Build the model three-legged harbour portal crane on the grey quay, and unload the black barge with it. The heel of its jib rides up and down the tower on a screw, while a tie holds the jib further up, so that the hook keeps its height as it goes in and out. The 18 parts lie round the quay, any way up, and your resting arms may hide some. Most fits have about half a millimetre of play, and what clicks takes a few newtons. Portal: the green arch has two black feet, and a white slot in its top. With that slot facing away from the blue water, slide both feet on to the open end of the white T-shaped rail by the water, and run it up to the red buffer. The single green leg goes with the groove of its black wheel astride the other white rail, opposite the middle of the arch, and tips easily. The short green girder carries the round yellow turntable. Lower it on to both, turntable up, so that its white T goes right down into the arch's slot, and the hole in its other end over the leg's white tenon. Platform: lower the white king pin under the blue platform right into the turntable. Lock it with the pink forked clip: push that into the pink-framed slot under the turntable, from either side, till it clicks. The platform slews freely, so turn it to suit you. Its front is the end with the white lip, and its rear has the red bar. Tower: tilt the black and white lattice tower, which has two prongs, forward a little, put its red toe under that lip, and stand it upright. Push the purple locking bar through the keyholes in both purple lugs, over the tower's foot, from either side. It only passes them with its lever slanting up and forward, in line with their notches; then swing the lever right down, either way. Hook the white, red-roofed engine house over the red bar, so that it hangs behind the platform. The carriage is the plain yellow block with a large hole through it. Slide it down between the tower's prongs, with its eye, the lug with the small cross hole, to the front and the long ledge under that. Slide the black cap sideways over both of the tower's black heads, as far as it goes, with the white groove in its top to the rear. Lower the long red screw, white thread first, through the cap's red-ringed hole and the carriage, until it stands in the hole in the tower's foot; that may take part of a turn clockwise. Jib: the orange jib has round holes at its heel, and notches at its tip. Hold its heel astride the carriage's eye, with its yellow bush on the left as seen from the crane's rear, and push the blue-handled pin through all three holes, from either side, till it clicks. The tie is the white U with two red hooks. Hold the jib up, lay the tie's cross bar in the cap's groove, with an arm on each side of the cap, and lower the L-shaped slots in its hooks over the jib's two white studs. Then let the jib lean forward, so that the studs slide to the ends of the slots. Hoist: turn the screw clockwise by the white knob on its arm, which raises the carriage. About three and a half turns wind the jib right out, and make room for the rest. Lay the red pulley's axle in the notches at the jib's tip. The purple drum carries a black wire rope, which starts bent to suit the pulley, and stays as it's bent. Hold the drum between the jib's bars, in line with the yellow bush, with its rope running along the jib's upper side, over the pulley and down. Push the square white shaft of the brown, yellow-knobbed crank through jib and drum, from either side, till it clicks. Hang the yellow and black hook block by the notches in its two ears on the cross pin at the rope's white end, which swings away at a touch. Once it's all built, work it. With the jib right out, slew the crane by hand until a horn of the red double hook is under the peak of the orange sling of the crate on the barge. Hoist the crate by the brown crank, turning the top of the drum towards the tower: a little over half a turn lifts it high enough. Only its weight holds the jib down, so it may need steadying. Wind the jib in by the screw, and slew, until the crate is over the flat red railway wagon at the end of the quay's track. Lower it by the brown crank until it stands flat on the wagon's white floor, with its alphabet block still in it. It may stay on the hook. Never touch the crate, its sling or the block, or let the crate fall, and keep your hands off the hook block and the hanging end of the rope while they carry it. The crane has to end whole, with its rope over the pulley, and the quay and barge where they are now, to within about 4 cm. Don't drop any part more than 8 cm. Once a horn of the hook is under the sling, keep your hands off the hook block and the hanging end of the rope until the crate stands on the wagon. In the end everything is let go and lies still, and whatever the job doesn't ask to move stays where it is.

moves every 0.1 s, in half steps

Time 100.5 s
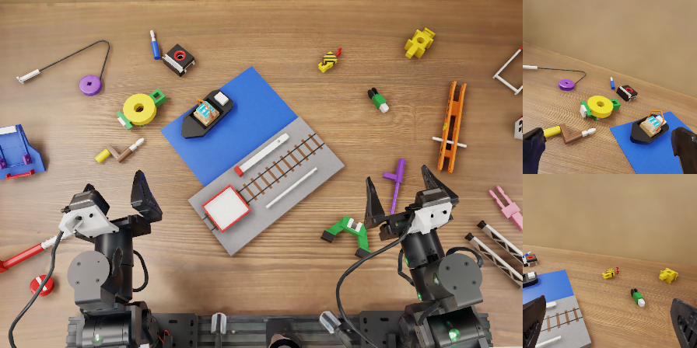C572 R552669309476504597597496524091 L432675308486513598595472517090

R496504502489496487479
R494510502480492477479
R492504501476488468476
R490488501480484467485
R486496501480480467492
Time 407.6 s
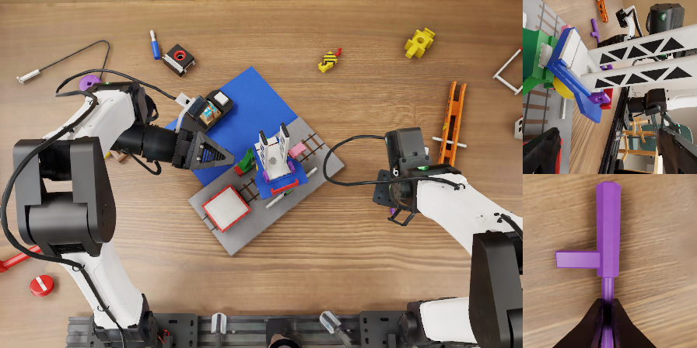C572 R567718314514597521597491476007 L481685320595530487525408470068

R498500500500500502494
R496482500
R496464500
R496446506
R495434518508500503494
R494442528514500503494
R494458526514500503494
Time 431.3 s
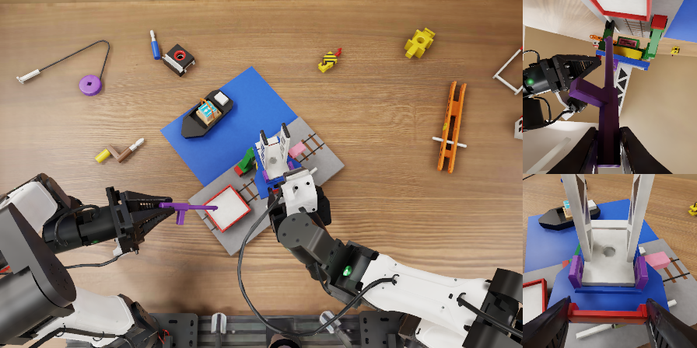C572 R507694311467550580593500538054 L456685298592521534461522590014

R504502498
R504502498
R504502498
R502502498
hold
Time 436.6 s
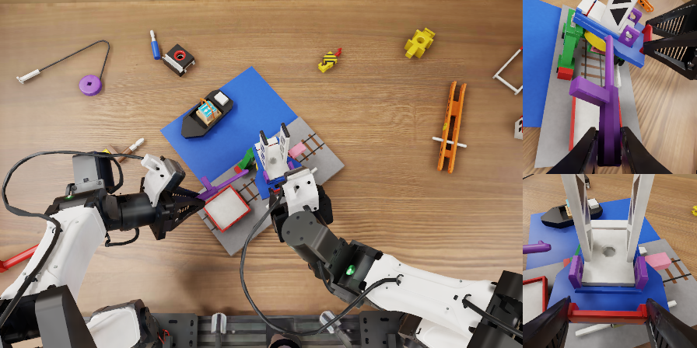C572 R507694311465550579592500540054 L468694304581552528551460424014

L510512495549526519490
L512512495549528519490
L512512495549528521490
L510510495549528521490
L509510493535520516490
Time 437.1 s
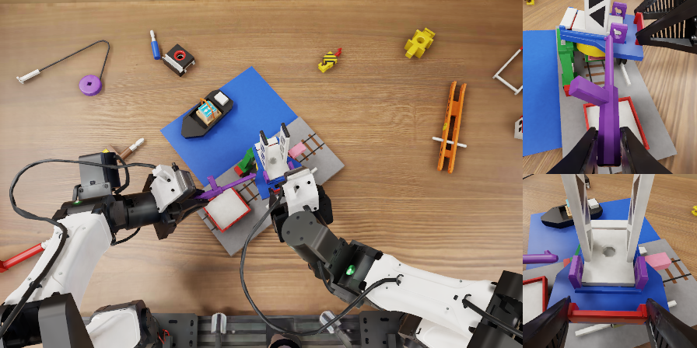C572 R507694311465550579592500540054 L469695305580552531542489410014

L505508490521512510490
L505508490512508507490
L503506490510506505490
L503506490508504505490
L503506490508504503490
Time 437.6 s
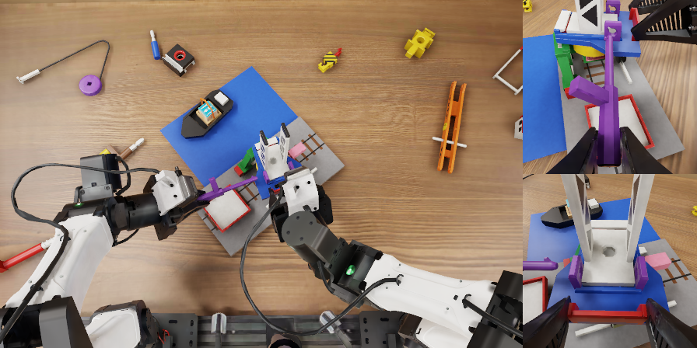C572 R507694311465550579592500540054 L469695305579553531539496408014

L502504494506504502490
L502504496
hold
hold
hold
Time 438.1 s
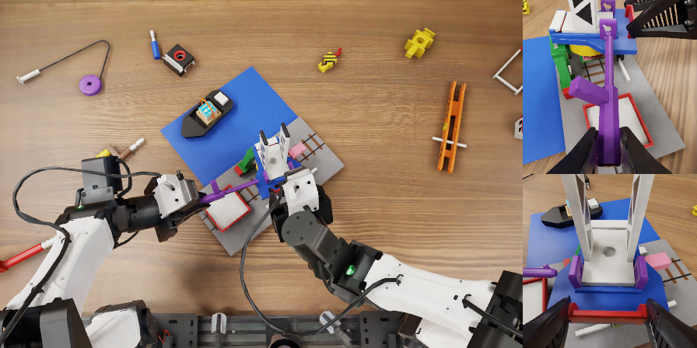C572 R507694311465550579592500540054 L470696304579553531537498407014

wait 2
L506500502
L512500505502498500490
L514500507
L508502503496496500490
L502502500492496499490
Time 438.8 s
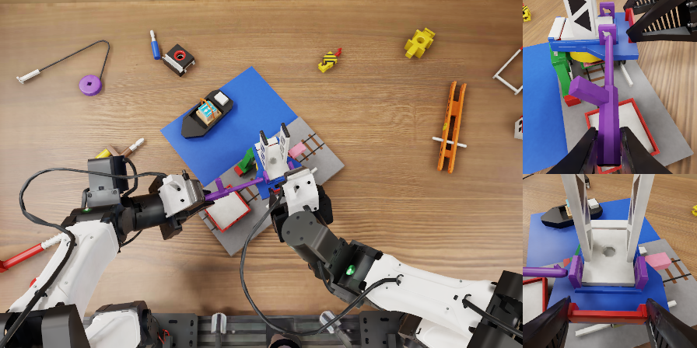C572 R507694311465550579592500540054 L472696305579552532536502407014

L498502500494496500490
L498500500496496500490
hold
L498500500492496497490
L496500502490494497490
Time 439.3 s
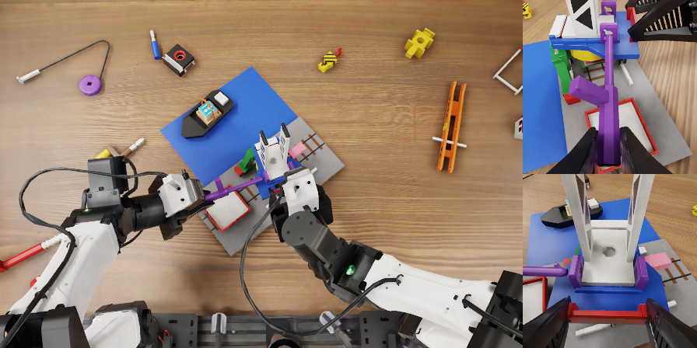C572 R507694311465550579592500540054 L472696305579553532538501407014

L496500502492494497490
L496500504494496498490
L496498504
L498498504
hold
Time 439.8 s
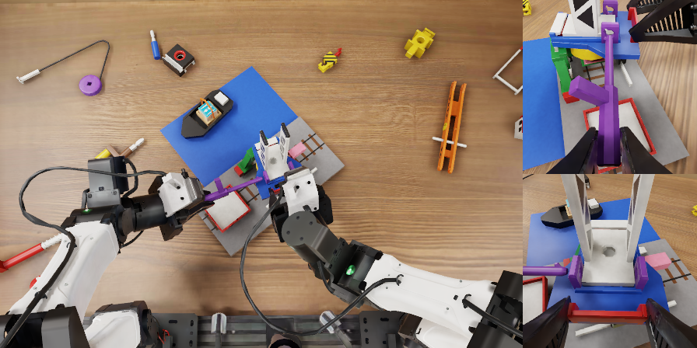C572 R507694311465550579592500540054 L472696305579553532539499408014

L498498504
L498498504
hold
L498498504
L498496504
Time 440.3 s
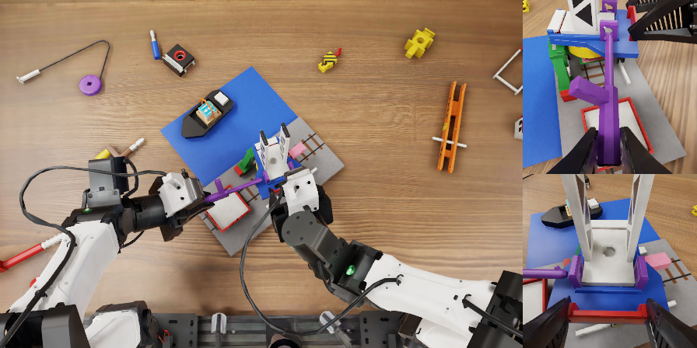C572 R507694311465550579592500540054 L472696304579553531539497408014

L500496506
L500494506
L500496506
L500496504
L500498502
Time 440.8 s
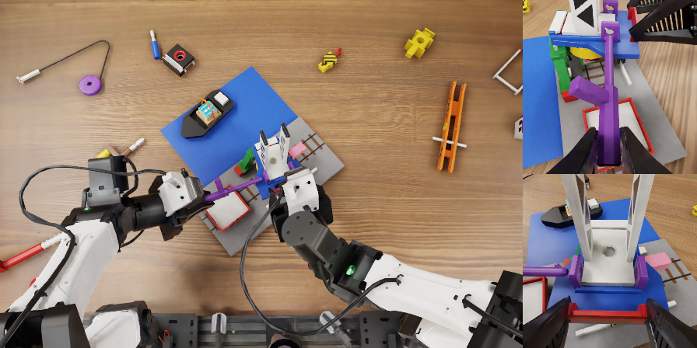C572 R507694311465550579592500540054 L472696305579553531539497408014

hold
hold
L500496504504502500490
L498496504508502501490
L498496504508502501490
L500498502506502500490
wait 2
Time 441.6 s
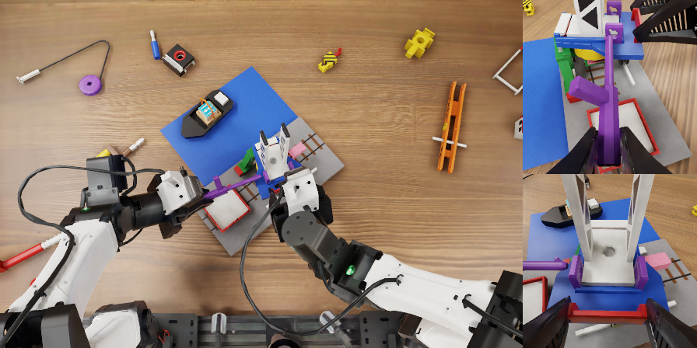C572 R507694311465550579592500540054 L471695306578553533539499408014

hold
hold
hold
hold
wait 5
L506502496
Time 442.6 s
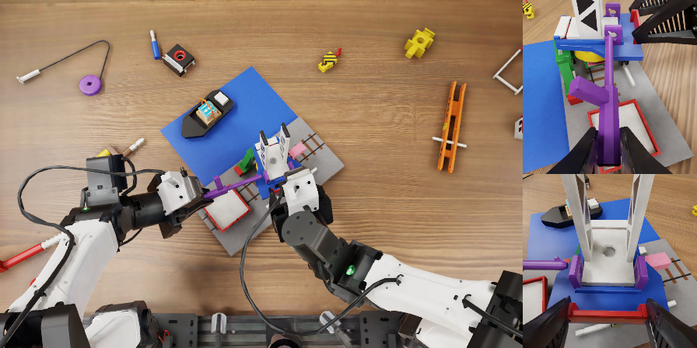C572 R507694311465550579592500540054 L471695306579552533538501408014

L510502497498502500490
L510504495
L513506493
L512506495
L513508493494500500490
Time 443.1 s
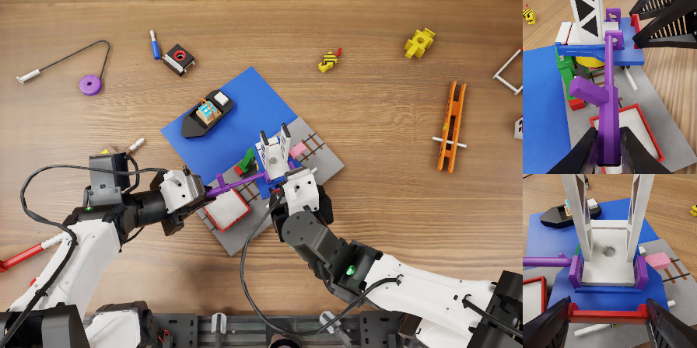C572 R508694311466550580592500539054 L473695307579551533537503407014

L509510491494500500490
L507510490494500500490
L507510490494500502490
L507510490494500502490
L507508490494500502490
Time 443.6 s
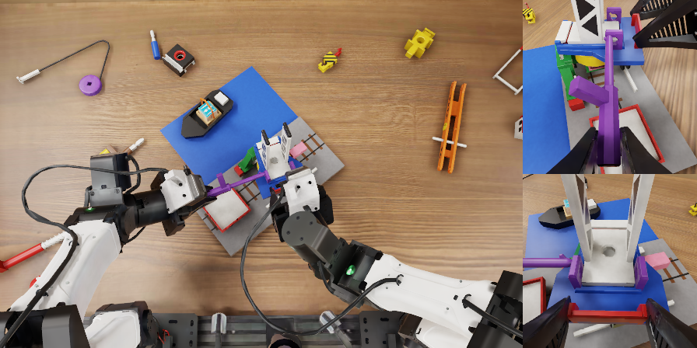C572 R508694311466550580592500539054 L473695307579551533538502408014

L507508490
L505506492
L504506494
L504504494
L504504494
L504504494
L504504494
L504504494
L504504494
L504504494
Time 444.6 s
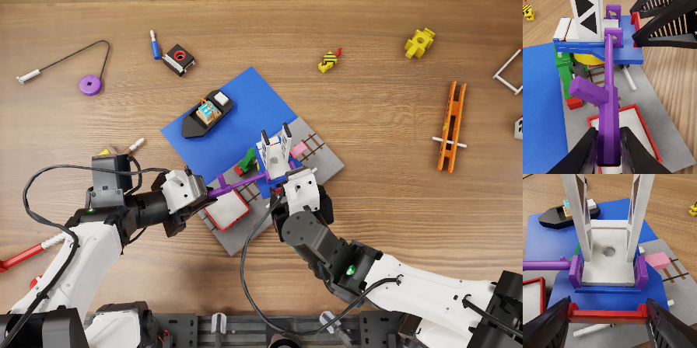C572 R508694312466550580592500539054 L473695307579552533539501408014

L504504494
L504504494
L498502498
L494500500500498500490
L492500499
L488500497
L488500497
L490498499
L492498501
L492498501
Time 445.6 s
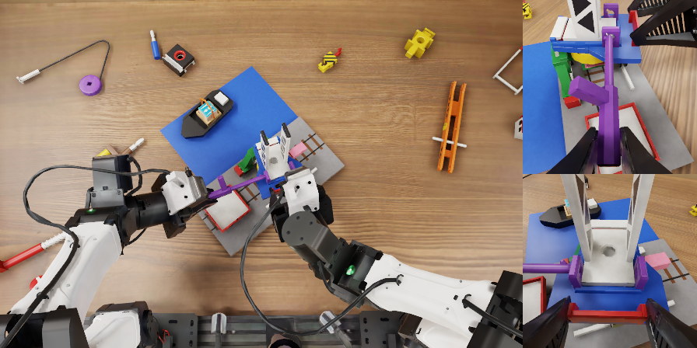C572 R508694311466550579592500540054 L473695306579553533538500408014

L492498501
L492498501
L492498499
L494498502
L498496502
hold
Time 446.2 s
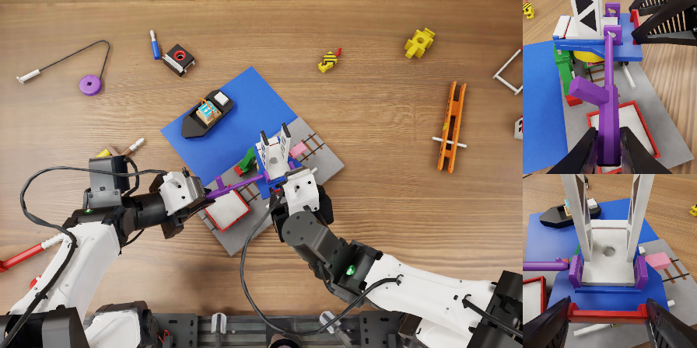C572 R508694311466550579592500540054 L472695306579552533539500408014

hold
L498500500500502500490
L498504498498504500490
hold
L500500504
L499496508
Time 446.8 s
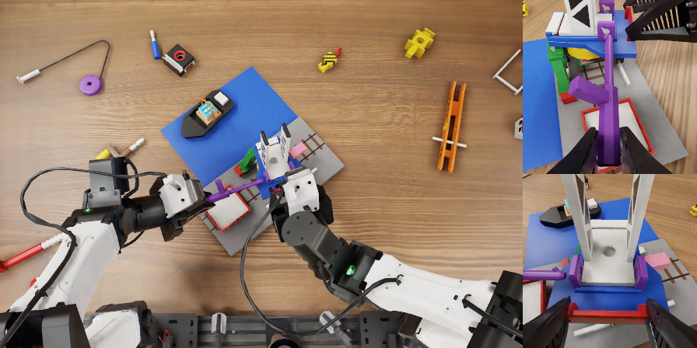C572 R508694311466550579592500540054 L472696304579552531537499407014

L499496508
L499496510
L499496510
L499496510
L499496508
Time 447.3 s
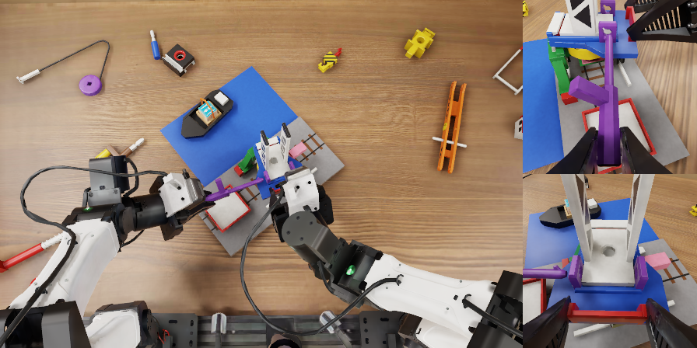C572 R508694311466550579592500540054 L472696305579552531537499407014

L500496506
L500498502
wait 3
L504500500
L508500501502502500490
L510502501
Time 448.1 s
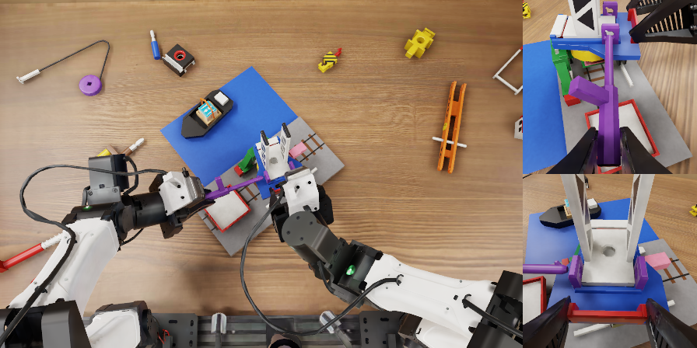C572 R508694311466550579592500540054 L472695306579552532537500407014

L512502503
L514504499
L512506499
L510508497
L508508495
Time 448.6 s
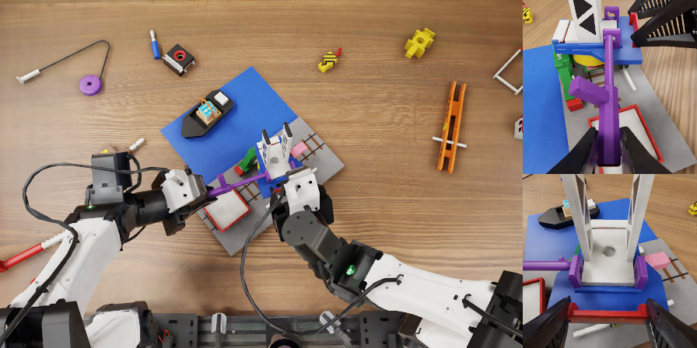C572 R508694312466550580592501538054 L473695307579552532537501407014

L508508495
L506508494
L506508494
L507508492
L505508492
